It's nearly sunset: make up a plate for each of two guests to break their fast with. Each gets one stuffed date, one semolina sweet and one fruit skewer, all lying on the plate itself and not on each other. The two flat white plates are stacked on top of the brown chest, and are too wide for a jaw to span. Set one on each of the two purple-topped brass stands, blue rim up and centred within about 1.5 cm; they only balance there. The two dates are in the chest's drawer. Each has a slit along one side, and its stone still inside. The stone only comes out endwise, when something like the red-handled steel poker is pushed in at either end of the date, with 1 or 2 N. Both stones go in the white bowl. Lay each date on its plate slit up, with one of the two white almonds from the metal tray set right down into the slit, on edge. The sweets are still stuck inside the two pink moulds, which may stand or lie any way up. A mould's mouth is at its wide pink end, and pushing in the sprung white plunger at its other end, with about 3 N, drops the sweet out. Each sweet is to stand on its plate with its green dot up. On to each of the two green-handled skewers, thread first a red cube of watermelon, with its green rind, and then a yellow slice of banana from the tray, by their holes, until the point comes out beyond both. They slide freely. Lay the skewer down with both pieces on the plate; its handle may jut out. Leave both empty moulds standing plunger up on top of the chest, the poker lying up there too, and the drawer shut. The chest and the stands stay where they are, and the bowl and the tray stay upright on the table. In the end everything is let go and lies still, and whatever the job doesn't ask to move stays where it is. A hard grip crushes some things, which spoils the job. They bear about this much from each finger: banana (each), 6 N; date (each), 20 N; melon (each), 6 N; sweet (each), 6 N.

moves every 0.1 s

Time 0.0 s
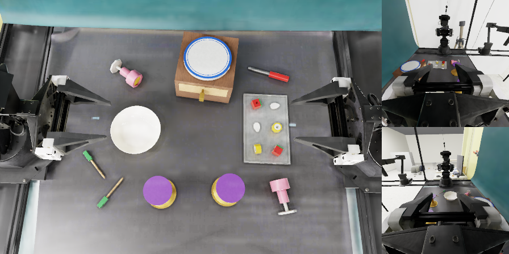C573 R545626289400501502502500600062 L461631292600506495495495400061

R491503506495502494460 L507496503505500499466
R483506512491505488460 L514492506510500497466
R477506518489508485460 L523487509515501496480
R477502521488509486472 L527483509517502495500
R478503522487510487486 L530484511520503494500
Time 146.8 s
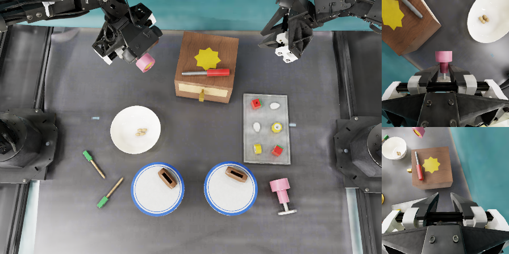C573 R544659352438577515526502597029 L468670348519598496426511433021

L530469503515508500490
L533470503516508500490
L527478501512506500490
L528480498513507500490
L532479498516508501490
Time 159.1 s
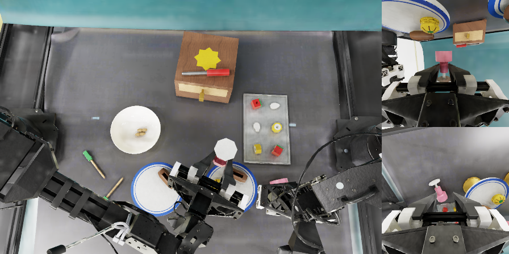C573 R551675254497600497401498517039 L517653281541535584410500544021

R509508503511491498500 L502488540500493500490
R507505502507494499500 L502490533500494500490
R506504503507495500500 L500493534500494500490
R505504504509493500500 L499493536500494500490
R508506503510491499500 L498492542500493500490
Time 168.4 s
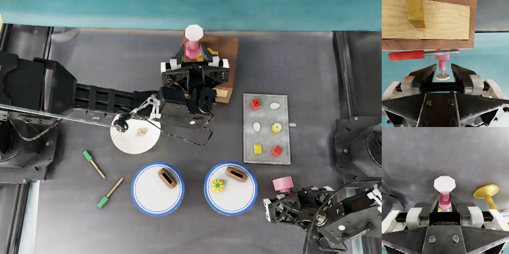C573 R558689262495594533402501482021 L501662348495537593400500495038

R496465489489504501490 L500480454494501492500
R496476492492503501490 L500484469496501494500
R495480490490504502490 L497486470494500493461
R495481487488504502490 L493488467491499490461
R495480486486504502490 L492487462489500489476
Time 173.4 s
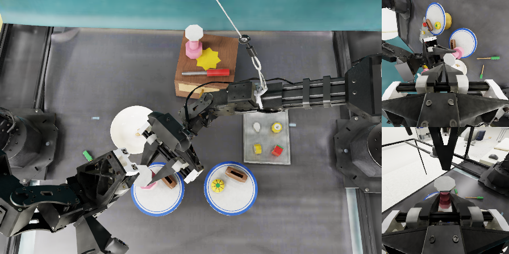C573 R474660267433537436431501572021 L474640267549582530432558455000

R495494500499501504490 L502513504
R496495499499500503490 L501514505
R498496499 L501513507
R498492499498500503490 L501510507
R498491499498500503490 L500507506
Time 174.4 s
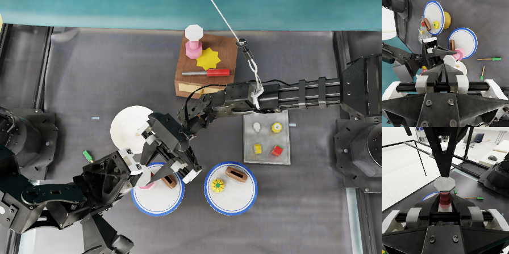C573 R473661267432535435431501573021 L475644268549582531431558456000

R499492499
R499493499
R500494499
R500494500
R499494500
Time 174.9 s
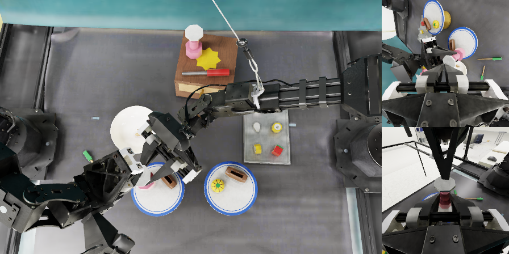C573 R473660267432534435431501573021 L475644269548582531431558456000

R499496500
R500497500
R500498500
hold
hold
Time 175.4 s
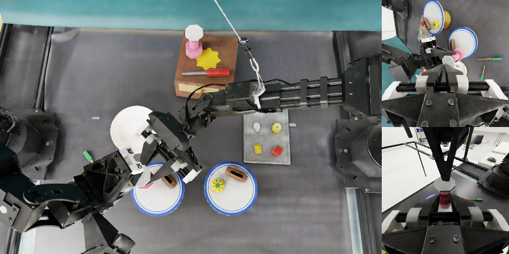C573 R473659267432534435431500573021 L475644269548582531431558456000

hold
L500503499
L501506499
L501509499
L501511499
L501507499
L500508499
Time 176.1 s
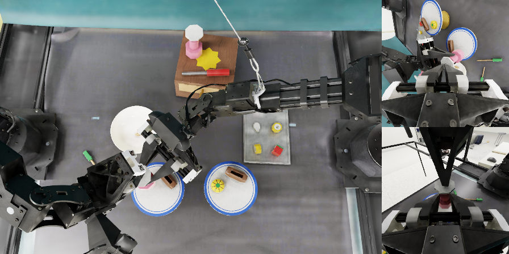C573 R473659267432534435431500573021 L475647269549582531431558456000

L500509499
L500509499
L500508500
L500509499
L500509499
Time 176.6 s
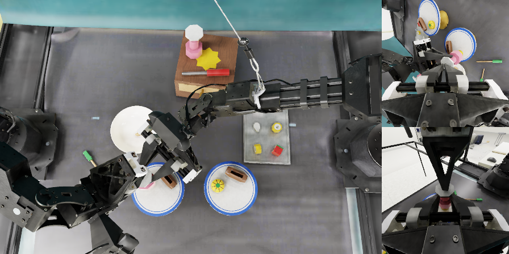C573 R473659267432534435431500573021 L476651269549582531431558456000

L500506500
L500504499
L499504499
L499504500
L499503499
L499503499
L499503499
L499503499
L499492499
L499482498
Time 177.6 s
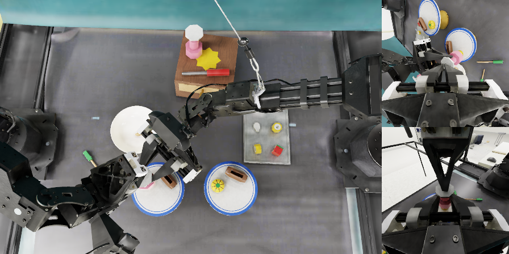C573 R473659267432534435431500573021 L475650269548582532431558456000

R501495504500501500490 L495469496
R503493507 L492459492
R505489511501502500490 L489452488
R504493509 L491463488498501497500
R510498519501503498490 L493477487497497495500
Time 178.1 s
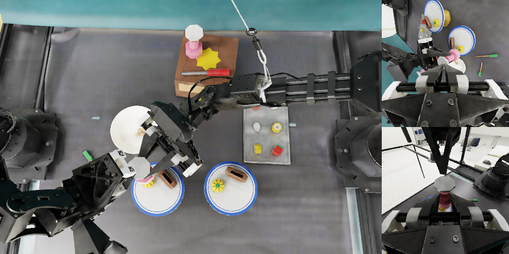C573 R474654271430533437433499574021 L472639267547582533432557454000

R516501529501504497490 L494485485495493493500
R520500536501506497490 L493486481494491492500
R522501539501506498490 L496494482493490492530
R524503536500506497490 L499502483494490492530
R525504533500505497490 L500506486494490492521
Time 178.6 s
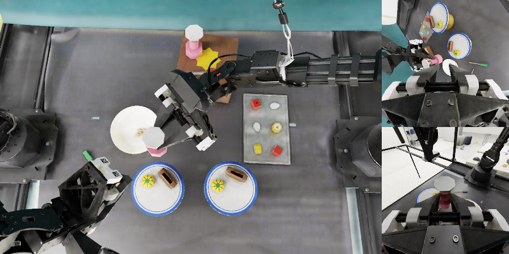C573 R481651286424533444440500580021 L470638262549580534447559438027

R526505531500506497490 L499509486495490492500
R527505531501506497490 L498511487495490492500
R527506530500506497490 L497512487495490493500
R527508531500506497490 L496511488495490493500
R528509533500506497490 L495512488495490493500
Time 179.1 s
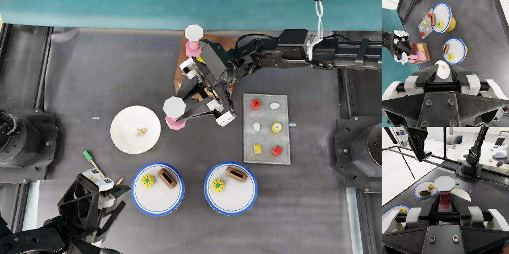C573 R492649301419533452449501586021 L469644257551578537467557425029

R527509532500506497490 L495512489496490493500
R526511533500507497490 L494512489496490492500
R524513532500507497490 L493512490496490492500
R523513533499507497490 L493511490495490493500
R522514533499506497490 L492512490496491493500
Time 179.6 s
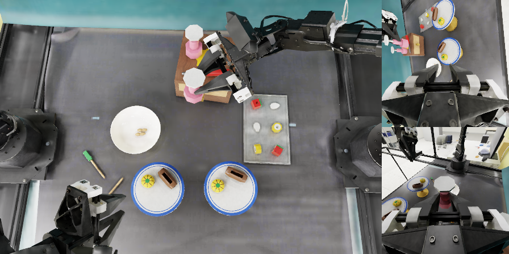C573 R502648317414533462460501592021 L466650254552576540488553416029

R522515535499506497490 L491512492496490493500
R521515535499507497490 L491512492496490493500
R520515535499507498490 L490512492496490493500
R518516535499507498490 L489513493496490493500
R518517534498506497490 L488512493496490493500
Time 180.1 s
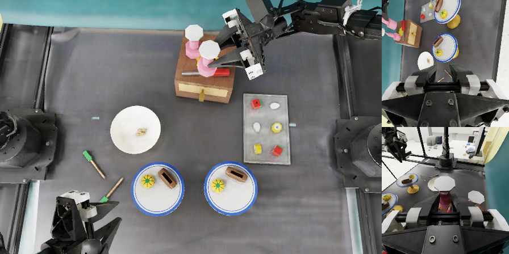C573 R510649333409532473471500596021 L462657251552574543510545411029

R518520534498506497490 L488512494496490493500
R518523535498506497490 L487513495496490493500
R517522535498506497490 L487513495496490493500
R517524534498506498490 L486512496496490493500
R518526534498506498490 L485513496496490493500
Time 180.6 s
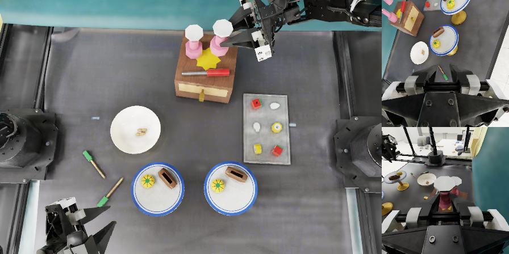C573 R518653349407532482481500598021 L457664250551572546531535412029

R518527532498506498490 L485512497497490493500
R511529520498504498490 L481515497496488492500
R505533507498501498490 L478518497494486491500
R501527499497499498490 L475521498494484491500
R501521496497499497490 L474521499494484491500
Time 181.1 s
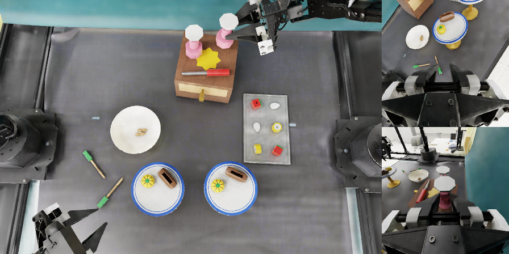C573 R521659357406532488487499599021 L449672249549571551556519419029

R501517494497499497490 L473521500494484491500
R501517494497499497490 L473520501494484491500
R501517495497499497490 L481513501497491494500
R501517494497498497490 L485512503498493495500
R501512495498499498490 L487513504498493496500
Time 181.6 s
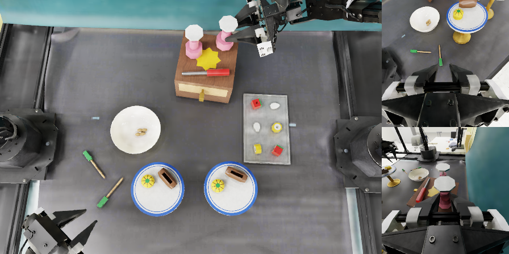C573 R522661356407533487487501599021 L441680250546570554573504432029

R501508496 L487513504498493496500
R500504497 L488511504498494496500
R500503498 L491508503499497498500
L496506504
L499505504
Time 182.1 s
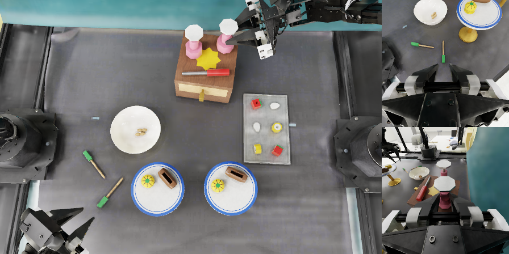C573 R522663356407534486486502599021 L438684251545570555578499438029

L500506505
L501506506502500499500
L502506507
L503504506
L501501505
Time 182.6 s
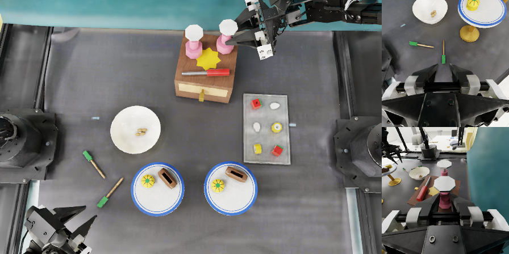C573 R522663356407534486486502599021 L438687252545570555578498438029

L501500503
L500499503
L500499504
L500498503
L500498503
L500498503
L500499502
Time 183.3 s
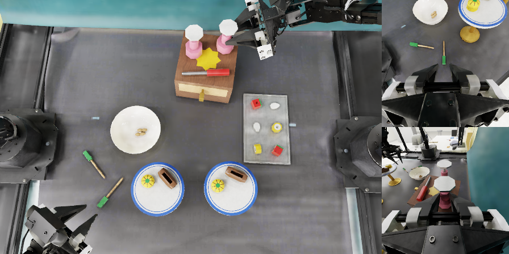C573 R522663356407534486486502599021 L438687253546569556578499438029

hold
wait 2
R500500501500500500518
R500500500500499500518
R500500500500500500515
hold
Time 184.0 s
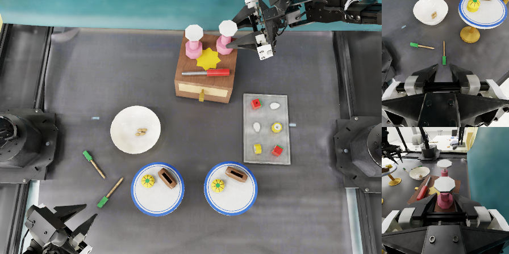C573 R522663355407534486486502599038 L438687253546569556578499438029

hold
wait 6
R510495502
R519491504
R529493497501499495500
R535498490502499490500
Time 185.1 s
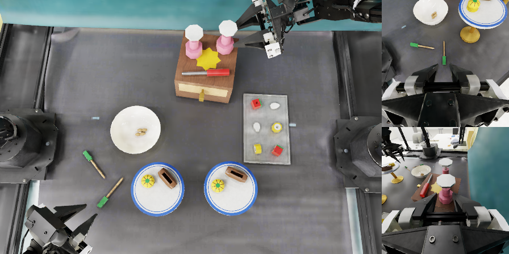C573 R527662355408537485485502599038 L438687253546569556578499438029

R528508478504498485505
R520517470505497482505
R517521467505496481500
R517523464505495480500
R521523466506495480500
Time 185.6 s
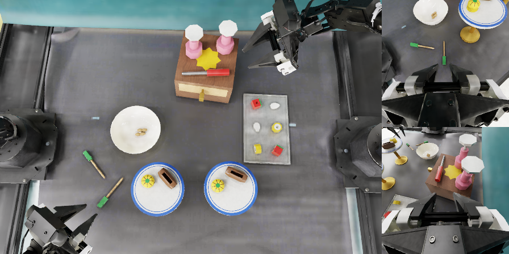C573 R536668342422561484481501598043 L438687253546569556578499438029

R524522469506496481500
R517515479504497487500
R520514481504497487500
R524516480504497485500
R520514482504498488500
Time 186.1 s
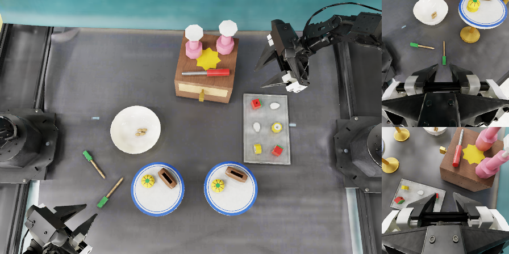C573 R545675332438577485476500597043 L438687253546569556578499438029

R517514484503497490500
R517515486503498490500
R516514487503498490500
R513512489502498492500
R510511490501498494500
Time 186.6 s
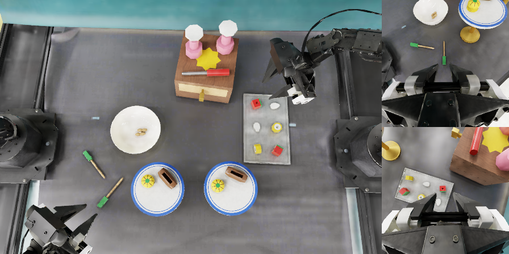C573 R550679327449585486473500596043 L438687253546569556578499438029

R506511494501500496500
R502511497
R499511497
R499512497
R499513497
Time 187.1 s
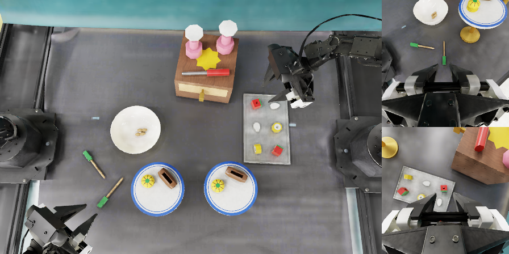C573 R550682326450586487474499596043 L438687253546569556578499438029

R500512497
R501510498
R502507497
R502506497
R503506498
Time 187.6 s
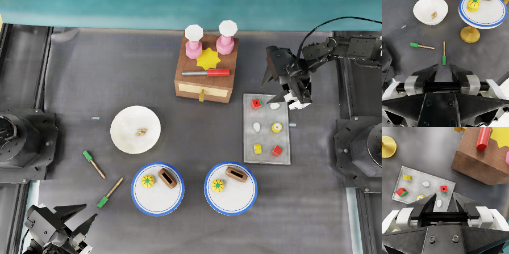C573 R550684325450586487474499597043 L438687253546569556578499438029

R503506497
R502504498
R501503499
hold
hold
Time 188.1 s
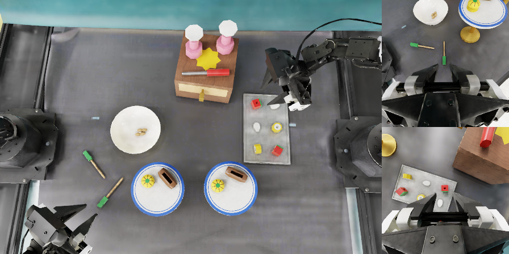C573 R550685325451586486474500596043 L438687253546569556578499438029

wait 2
R497509499500499499500 L503507504
R494516499 L506513508
R493519498500499499500 L507516510500499501500
R494516498 L506515509
R496510498 L504510506
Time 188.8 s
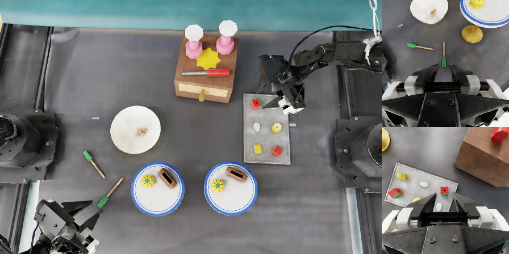C573 R548691325453587486472500596043 L441691255545570556578499438029

R496508498 L503509506
R496507499 L503509505
R496507498 L503509506
R496507498 L504509506
R496507498 L504509506
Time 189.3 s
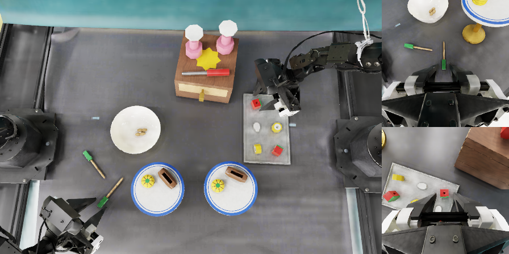C573 R547695324453587486472500596043 L442694257545570556578499438029

R496507498 L503509506
R497505498 L502507505
R499502498 L501504503
L500503503
L499503502
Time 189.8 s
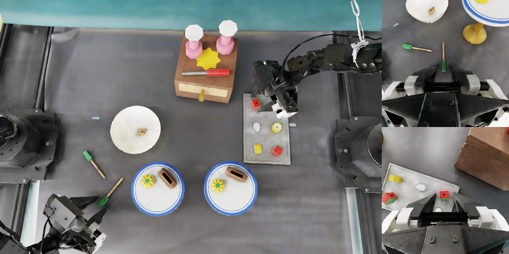C573 R546696324453587487472500596043 L443695258545570556578499438029

L499503502
L499502502
L500502501
hold
hold
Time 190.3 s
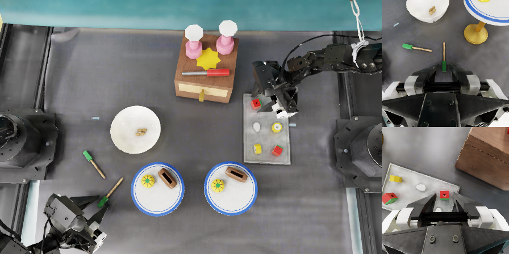C573 R546696324453587486472500596043 L443696259545570556578500438029

hold
hold
R500500500500499501477 L500500499500500500470
R500500500500499501477 L500500500500501500470
R500500501500500500487 L500500500500500500484
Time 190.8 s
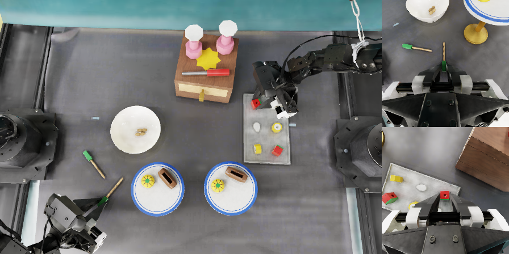C573 R546696324452587486471500596022 L443696259545570556578500438010

L500499500500500500490
L499499500500500500490
L500499500500500500490
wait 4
R499489501 L500489499
R498479501 L501478499
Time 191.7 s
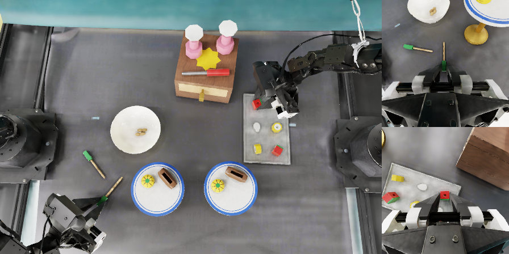C573 R547695323454587485472501596022 L443694259544569557579500438010

R489465498499496506500 L504467498
R479457495498491512500 L507461497500501499490
R473461493497489516500 L514459496502500499490
R469466492497488518500 L519460498504500500490
R470469492496489519500 L524463498505500500490
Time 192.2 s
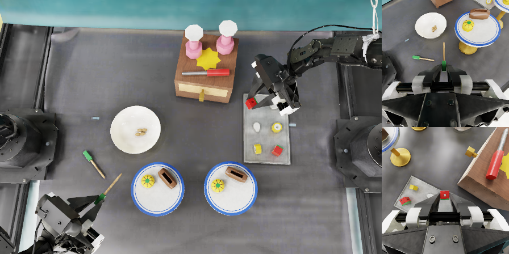C573 R538682318442577473457499590022 L447679259544567560578505437010

R471469492495489519500 L526464499506500500490
R474470491494489519500 L531467500507500500490
R477469492494489519500 L534469501508500500490
R479468493494489519500 L537474503509500500490
R481467493495489519500 L539478504509501500490
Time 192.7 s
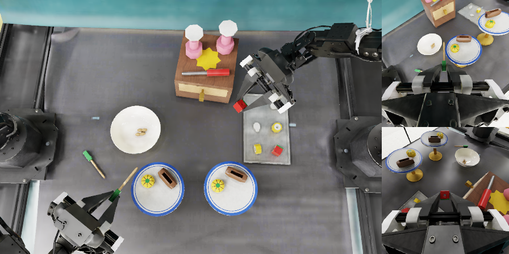C573 R529670312431557455441492580022 L459667261543560568578515439010

R484467493495489518500 L541480506509501500490
R486466493495489519500 L541481507509501500490
R489466493494489519500 L541482508510500500490
R492466493494489519500 L541482509510501499490
R495465494494489519500 L541483511510501499490
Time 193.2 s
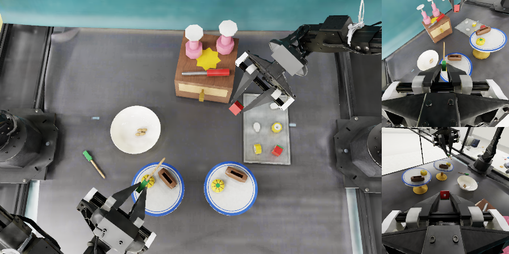C573 R525658306430534437430481569022 L475660265542549576576526441010

R497465495495489519500 L541484512509501500490
R500465496495488519500 L541484514509501500490
R502466496495488519500 L541485515509501499490
R504466497494488519500 L541484516509501499490
R507468498495488519500 L540483517509501499490
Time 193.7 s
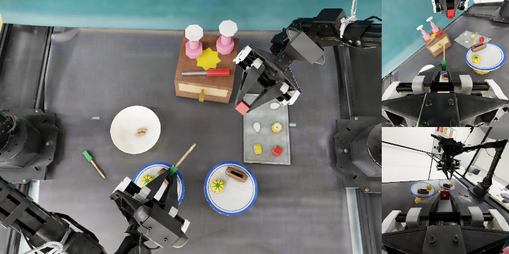C573 R527645302438511422424466556022 L491655272541539582575537445010

R504472497495490517500 L537483516509501499490
R501478496495492515500 L532485514507501498490
R499483495496493512500 L527487512506501498490
R498488496498495508500 L518489506503501498490
R496493495499498505500 L516489504503501498490
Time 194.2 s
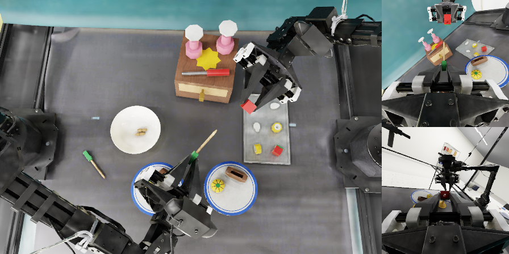C573 R528639300446497416425457549022 L501652278541531586574543449010

R494496497500500503500 L515490504503501498490
R493498497 L515490505503501498490
R493498497 L513490506
R494498497 L513490505
R494498497 L512491503502502498490
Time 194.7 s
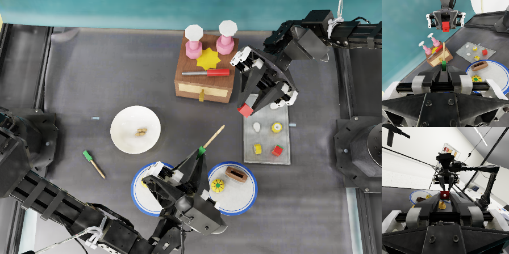C573 R526640298447497416425456549022 L505651281541528587574545450010

R495498497 L513490503502501498490
R494498498 L512491503
R495497499 L510492502
R497497500 L507492501
R497497501 L506492499
